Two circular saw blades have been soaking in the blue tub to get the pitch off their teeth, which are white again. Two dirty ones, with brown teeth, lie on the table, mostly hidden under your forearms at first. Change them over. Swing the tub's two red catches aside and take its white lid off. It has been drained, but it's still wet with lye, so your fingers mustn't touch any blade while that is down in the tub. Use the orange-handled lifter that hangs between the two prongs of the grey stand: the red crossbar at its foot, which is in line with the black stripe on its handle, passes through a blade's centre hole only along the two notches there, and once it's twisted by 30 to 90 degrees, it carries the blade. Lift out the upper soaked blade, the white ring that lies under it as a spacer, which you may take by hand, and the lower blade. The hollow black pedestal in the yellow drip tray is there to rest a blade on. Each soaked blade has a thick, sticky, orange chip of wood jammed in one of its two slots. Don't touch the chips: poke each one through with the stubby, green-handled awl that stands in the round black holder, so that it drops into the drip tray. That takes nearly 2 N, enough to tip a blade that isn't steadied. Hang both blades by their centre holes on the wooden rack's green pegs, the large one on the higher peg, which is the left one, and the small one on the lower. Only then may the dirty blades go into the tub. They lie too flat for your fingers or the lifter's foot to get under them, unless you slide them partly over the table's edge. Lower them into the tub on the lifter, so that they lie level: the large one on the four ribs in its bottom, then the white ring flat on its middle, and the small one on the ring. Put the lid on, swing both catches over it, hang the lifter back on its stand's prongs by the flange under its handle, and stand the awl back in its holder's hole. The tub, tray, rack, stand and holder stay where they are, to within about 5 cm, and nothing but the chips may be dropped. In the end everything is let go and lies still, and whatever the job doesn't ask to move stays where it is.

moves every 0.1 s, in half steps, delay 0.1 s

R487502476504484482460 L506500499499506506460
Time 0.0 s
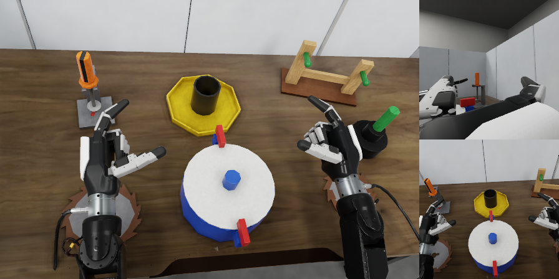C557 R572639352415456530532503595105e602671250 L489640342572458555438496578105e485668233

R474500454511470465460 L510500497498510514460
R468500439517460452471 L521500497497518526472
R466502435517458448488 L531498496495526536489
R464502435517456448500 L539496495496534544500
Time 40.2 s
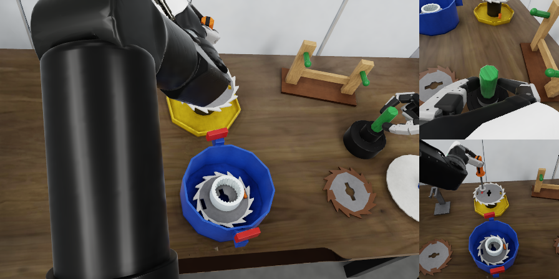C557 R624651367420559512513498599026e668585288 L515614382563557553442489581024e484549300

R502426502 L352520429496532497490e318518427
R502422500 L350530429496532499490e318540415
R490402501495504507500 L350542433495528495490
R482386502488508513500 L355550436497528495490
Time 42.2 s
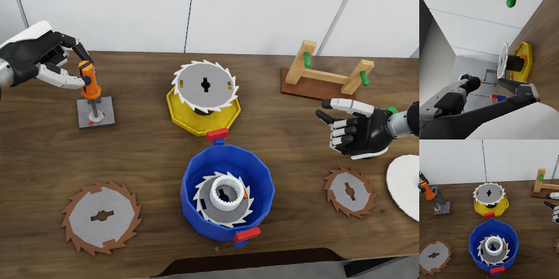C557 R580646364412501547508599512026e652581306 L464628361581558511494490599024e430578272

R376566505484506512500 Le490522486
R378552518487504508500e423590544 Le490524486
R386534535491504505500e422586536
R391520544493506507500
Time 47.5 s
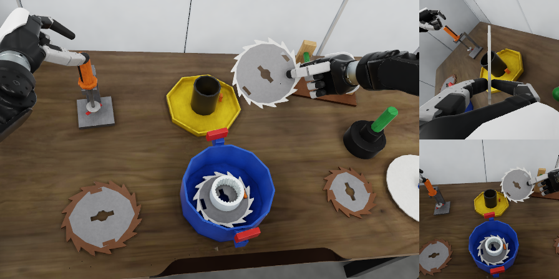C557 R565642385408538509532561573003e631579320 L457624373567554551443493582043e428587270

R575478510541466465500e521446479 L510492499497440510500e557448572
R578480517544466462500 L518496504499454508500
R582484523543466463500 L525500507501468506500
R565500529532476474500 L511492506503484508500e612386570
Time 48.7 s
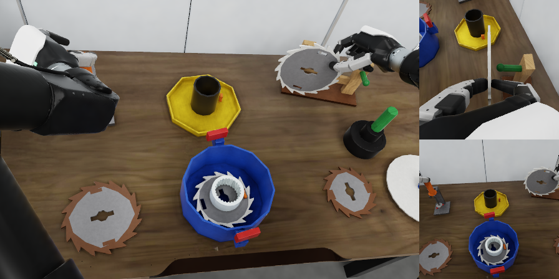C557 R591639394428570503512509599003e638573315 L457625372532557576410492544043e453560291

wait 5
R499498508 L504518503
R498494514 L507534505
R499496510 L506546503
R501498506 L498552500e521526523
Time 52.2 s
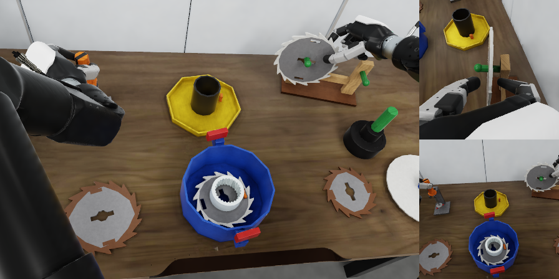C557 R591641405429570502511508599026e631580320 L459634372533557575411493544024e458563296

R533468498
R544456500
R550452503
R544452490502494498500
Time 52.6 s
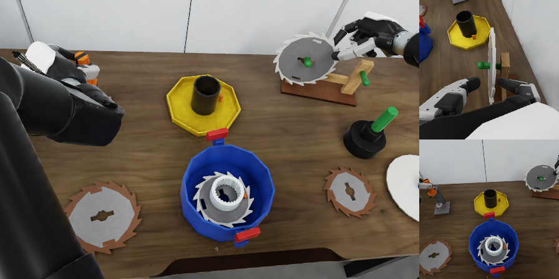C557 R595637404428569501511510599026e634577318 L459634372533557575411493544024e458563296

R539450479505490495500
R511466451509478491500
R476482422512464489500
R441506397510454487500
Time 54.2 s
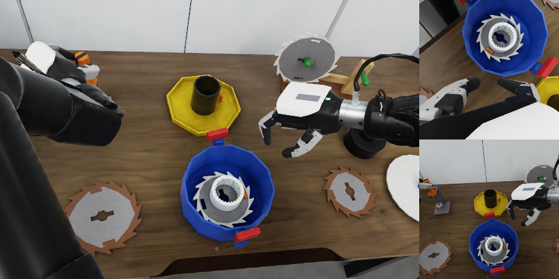C557 R555645338477594474417495555026e634566316 L459634372533557575411493544024e458563296

R433572412508462489500
R460576440503476490500
R479574463499486494500
R494546485
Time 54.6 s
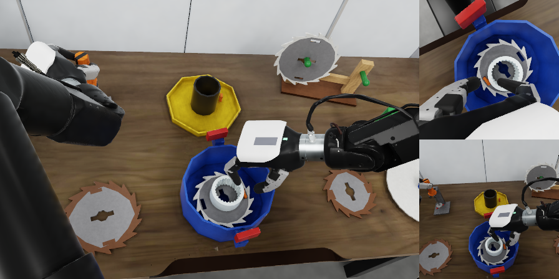C557 R542658321492596475405500531026e618573323 L459634372533557575411493544024e458563296

R500522498
R502506502
R499500506
R499500504
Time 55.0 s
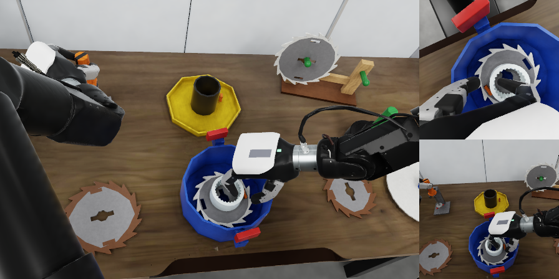C557 R542663319493596473405502530026e616577324 L459634372533557575411493544024e458563296

R499500504
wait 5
R497510506
R495522509
R495532505
R499536496
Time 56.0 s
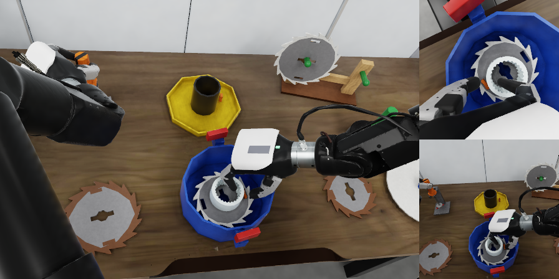C557 R541664322492597476405500531027e616578325 L459634372533557575411493544024e458563296

R501526492
R503512494
R501504496
hold
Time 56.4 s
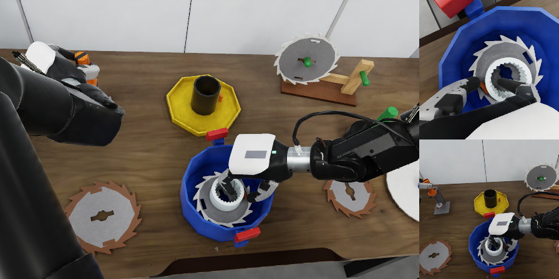C557 R541668321493597475405501531027e615582325 L459634372533557575411493544024e458563296

hold
R501502496
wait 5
R500500498500500500470
R500500500500500500470
R500500500502500500494
hold
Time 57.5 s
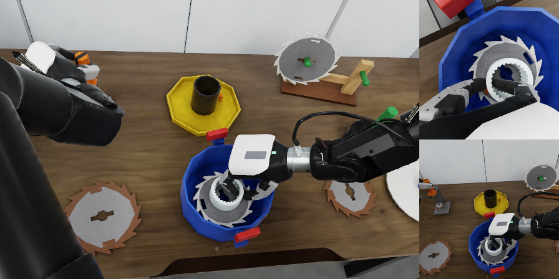C557 R541668321493597475405501530008e615582325 L459634372533557575411493544024e458563296

hold
hold
hold
hold
hold
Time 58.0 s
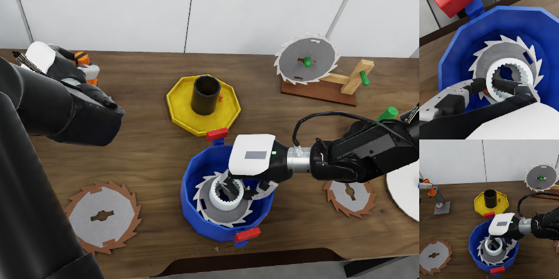C557 R541668321493597476405500531008e615582325 L459634372533557575411493544024e458563296

hold
R500482500
R500466500
R500438500
R499416506
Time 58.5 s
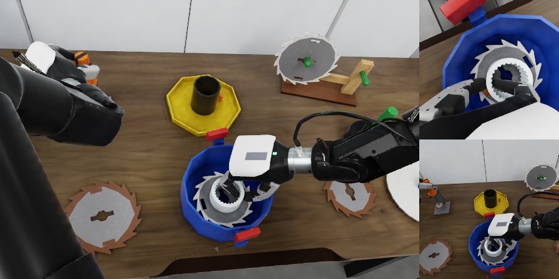C557 R541666320493597475405501530008e615579325 L459634372533557575411493544024e458563296

R499398506
R499388504
R515394506
R529400510
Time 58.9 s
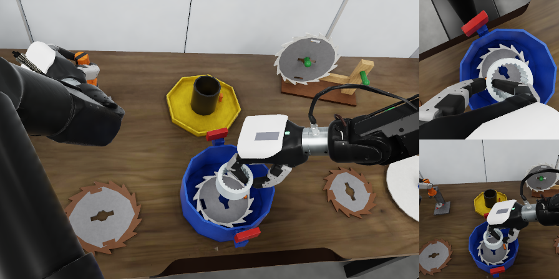C557 R542651320493596474405502531008e618567322 L459634372533557575411493544024e458563296

R553440511
R569476513
R599514511
R621536512
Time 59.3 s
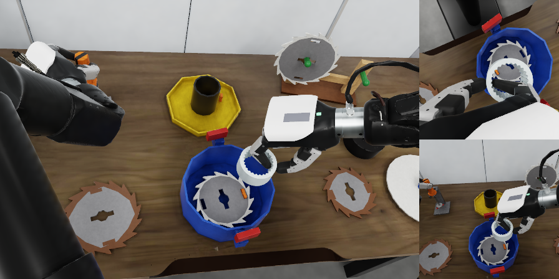C557 R552638322493597477404499528008e630557314 L459634372533557575411493544024e458563296

R625546515496506499496
R619548518496508499496e591544456
R591568512498508500496e566560473
R569586509498506502496
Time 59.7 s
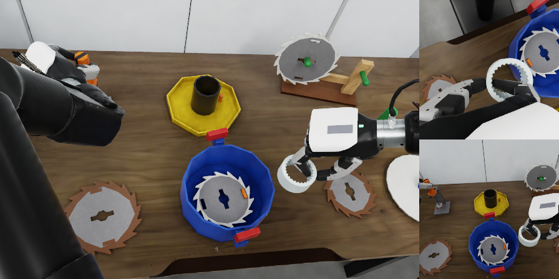C557 R571645323493597476404500528008e645562308 L459634372533557575411493544024e458563296

R540598501
R523604497494504499496
R510596497
R505582497
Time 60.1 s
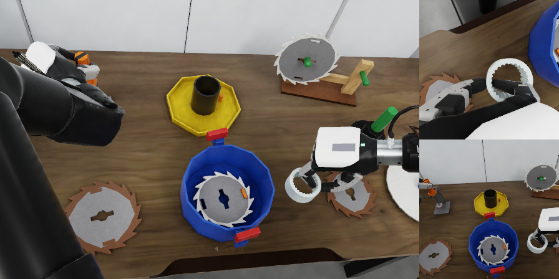C557 R581664325492597476405500530008e649576308 L459634372533557575411493544024e458563296

R502558498
R502540500
R502520502
R501508504
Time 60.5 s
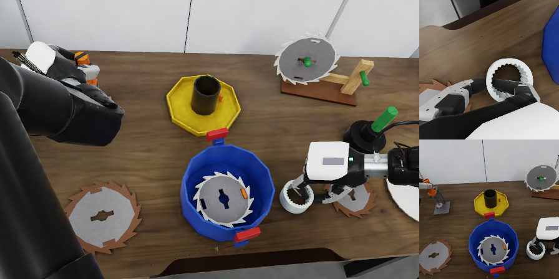C557 R582674324492596474405501531008e647584311 L459634372533557575411493544024e458563296

R501502504
R501500504
R501500506
R501500504
hold
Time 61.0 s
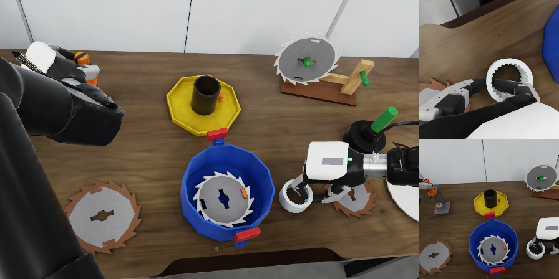C557 R582675324492596475405501531008e647585311 L459634372533557575411493544024e458563296

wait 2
R500500500500500500540 L500486500
R500500500500500500540 L500472500
R500500500500500500532 L505464493
R500500500500500500513 L506462485
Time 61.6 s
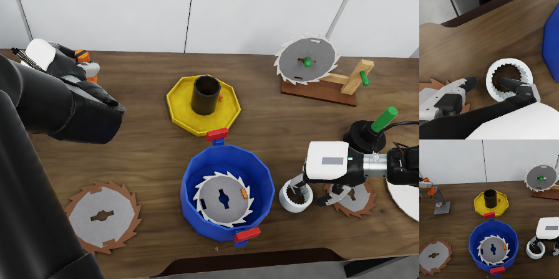C557 R582675325492597475405500531036e647584311 L459632372533557575411493545024e458561295

R500476500500500500508 L511472461
R500452500500500500505 L513476445
R501424506499502504500 L531476423498510500490
R507408511497506506500 L542468413499520504490
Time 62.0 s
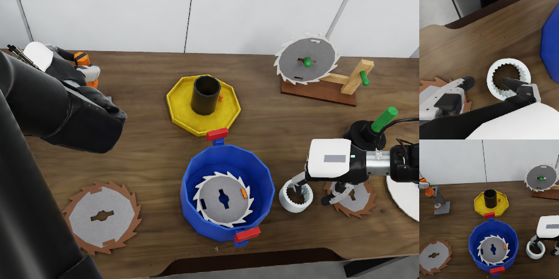C557 R582670325493597475405501531042e649581309 L461627364534557575411494545024e459554293

R530400532492520513500 L562462414499540504490
R549398553485534518500 L577460422502556502490
R571418574481546522500 L569466435502558498490
R581434584481550524500 L556472447500556498490
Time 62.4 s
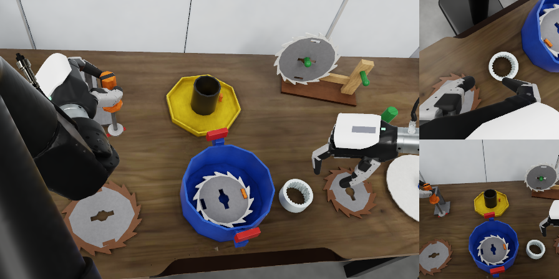C557 R587652331478592468411495546042e655573302 L477621349556557560431492572024e460544287

R586448582479550523500e596624404 L556476457500558500490
R588452577476554529500e578630414 L557474463502558500490e436500439
R598444584469562536500 L559478468502558500490e441510446
R616432596464572542500 L558478474503558496490
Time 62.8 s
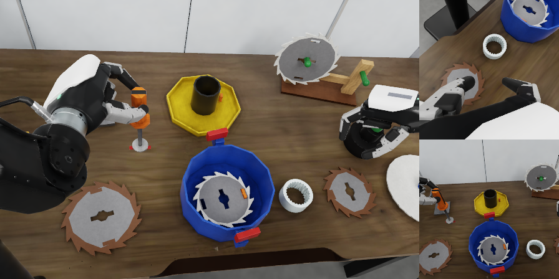C557 R597644343463587467425493566042e665580293 L489618340574558533464493593024e451542278

R629440602469574536500e525546461 L560486474502560498490
R613464588474560525500e513536480 L562490472502560498490e473528492
R570494562479544523500 L566496473502560498490e473538502
R548522549483532518500 L566500475503560496490
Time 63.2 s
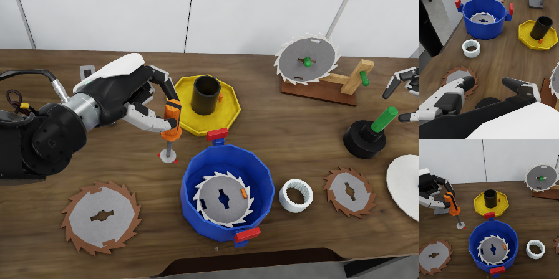C557 R618631362427565476466496594042e670590286 L505615333581558494513493599024e445545274

R528546528488520511500 L566506477502562498490
R515558512493510505500 L570510475502564498490e483578534
R506538503e496542499 L572516473501562496490
R500516500e499534494 L574522478501560494490
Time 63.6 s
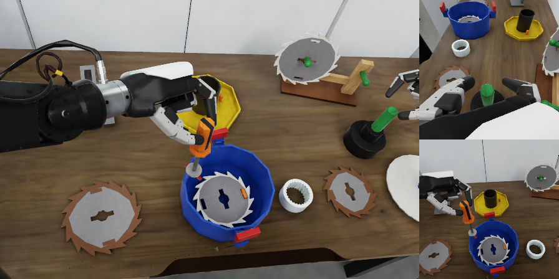C557 R623639367421559481478501597042e668595287 L518617326570558460554492584024e443557280

L572542475501558496490
L572554477499556494490
L550562487497536494490e523652537
L533560496497516492490
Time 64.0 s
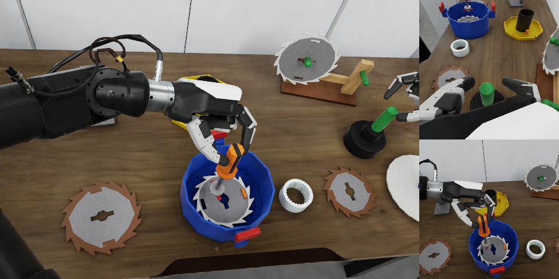C557 R623640368420557482478501598042e668599287 L531626320548559435583493555024e444580289

L512536500497504494490
Re501512496 L504514503
Re501512496
L500496502
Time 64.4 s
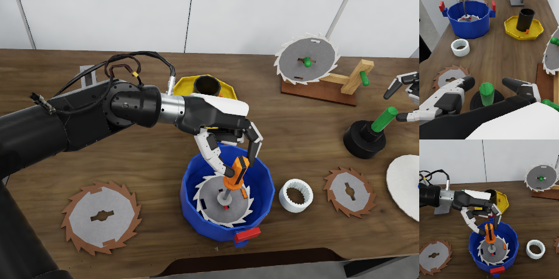C557 R623639368420558481478501598042e668599287 L534633320546557432585492551024e446593291

hold
hold
hold
hold
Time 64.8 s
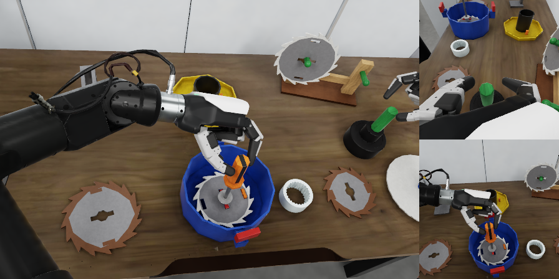C557 R623639368420557482478501598042e668600287 L534632320547557432585491551024e446593291

hold
R500516498 L501496504500496500490
R501532496 L503492510500494498490
R500542498 L501494508
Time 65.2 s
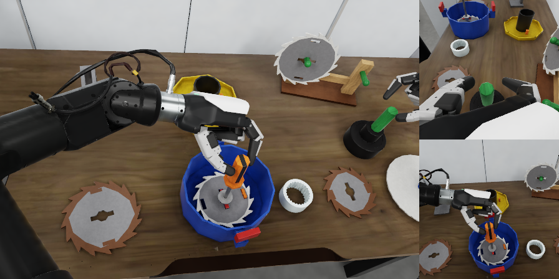C557 R623641367420557481478501598042e668601287 L534632320547557433585491551024e446594291

R502544498 L501496506e493534491
R502544500e490544499 L501504504e495546489
R502544500e488548496 L502514502
R500524500 L502522498
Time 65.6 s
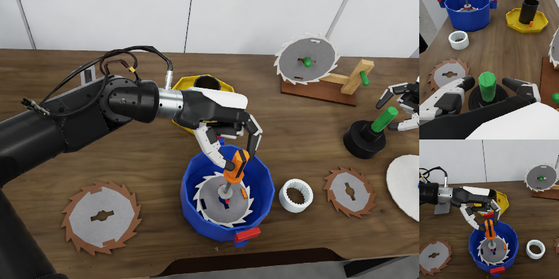C557 R623648367421559481478501597043e667606287 L534631322549558434584490553024e445597290

R500510500 L500522498
L500522500e503548490
L502520500e504556488
Re499514494 L504520501
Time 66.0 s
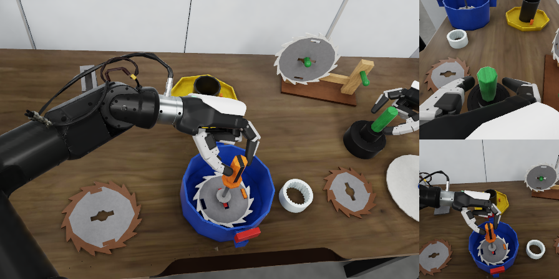C557 R623652367420557481478502598043e666610287 L534635321548558434585490552024e446603289

Re499518494 L502520500
R502496502 L500514500
R500504498 L500506500e503518494
Le503516496
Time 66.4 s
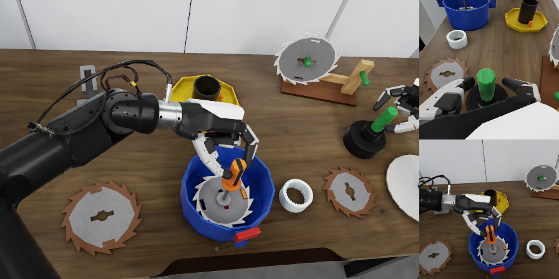C557 R623651367420557482478500598043e666612286 L534638321549557434584490553024e446608288

hold
L502502502500484500490
L502504502500472502490
L499500496500462500490
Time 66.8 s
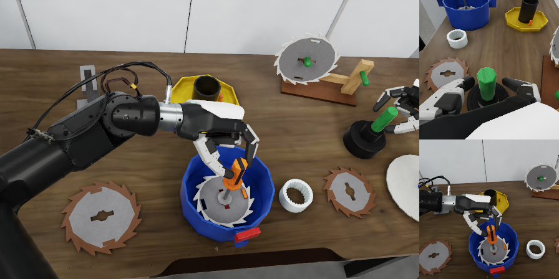C557 R623651367420557482478501598043e666612286 L535638322553557437581490558024e445610286

L497500494500458500490e461520448
L497500492500456500490e467522449
Re497518495 L499500490500456498490
Re497520495 L499500490500456498490
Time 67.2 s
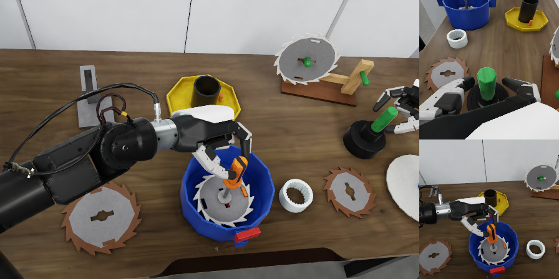C557 R623651367421558481478501598043e665612286 L535638323569557455560491580024e439612279

L499500490500456498490
L499500492500456500490e488404527
L499502490499460504490e508362562
L497500492503464508490
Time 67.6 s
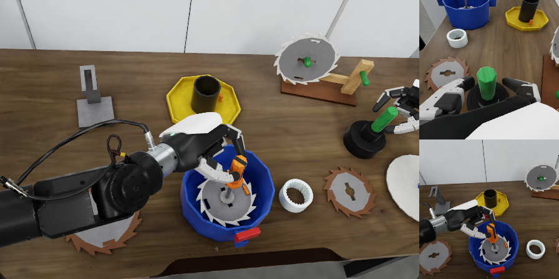C557 R623651367420558482478501598043e665614286 L534638323581554477533490594024e436609276

L499500492505468509490
Re497514495 L505500491503486506490
Re496514497 L512496489
L505498495
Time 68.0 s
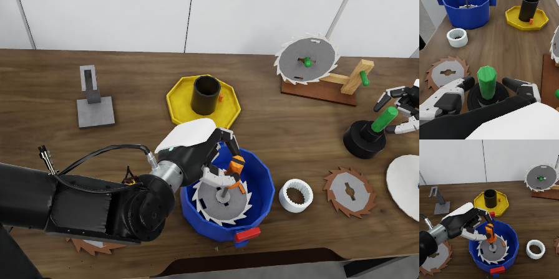C557 R623651367420558482478501598043e665615286 L533638323582557496512490599024e441593287

hold
hold
hold
hold
hold
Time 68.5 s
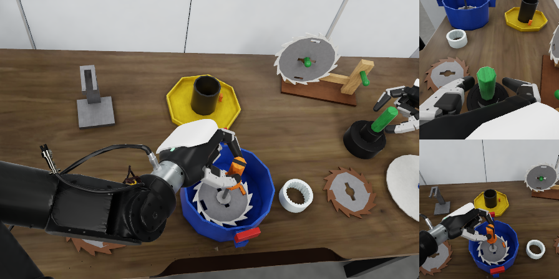C557 R623651367420557482479501598043e665616285 L534638322582557495513490599024e442592287

hold
hold
R500500498500500500460 L500490500
R501500496500500500460 L500480500
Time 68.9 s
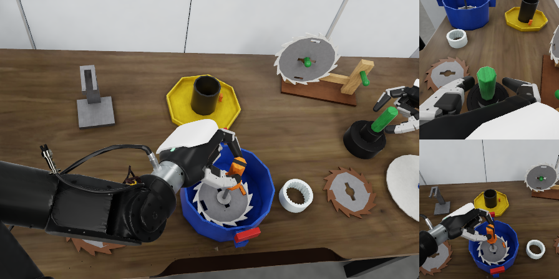C557 R623651367420557482478501598033e664616285 L534638322582557495513490599024e442591287

R500500498500500500478 L500468500
R502500500500500500481 L502456502e509436509
R502500500500500500481 L501438504e511416508
R500500500500500500481 L502426502
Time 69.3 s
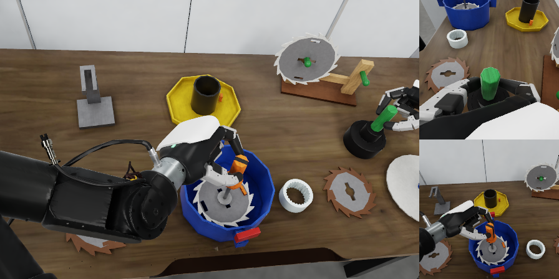C557 R623651367420557482478501598023e664616285 L534633321582557494512492599024e442585288

Re497514495 L501418504506502499490
Re495516495 L503418505
L502412512504498499490e512400484
L501404522504494499490e519390478
